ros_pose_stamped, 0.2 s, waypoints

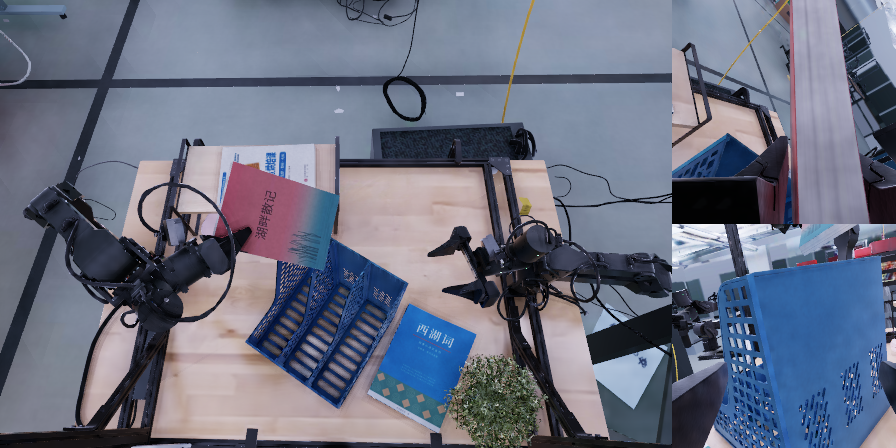R -35 -219 217, -23 97 9, 95 24 -19, 80. L -29 149 403, 66 -73 -19, -34 -51 79, 17. Camera -310 -36 1041, 42 4 -91, 2 -100 -3
right_pose: {position: {x: -0.0346, y: -0.2191, z: 0.2169}, orientation: {x: -0.466, y: -0.487, z: -0.401, w: 0.620}}
right_gripper: {position: 0.0798}
left_pose: {position: {x: -0.0289, y: 0.1487, z: 0.4034}, orientation: {x: 0.769, y: 0.038, z: 0.405, w: 0.492}}
left_gripper: {position: 0.0169}

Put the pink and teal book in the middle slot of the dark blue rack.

right_pose: {position: {x: -0.0344, y: -0.2190, z: 0.2168}, orientation: {x: -0.466, y: -0.487, z: -0.401, w: 0.620}}
left_pose: {position: {x: -0.0510, y: 0.1450, z: 0.4059}, orientation: {x: 0.783, y: -0.010, z: 0.405, w: 0.472}}
left_gripper: {position: 0.0000}
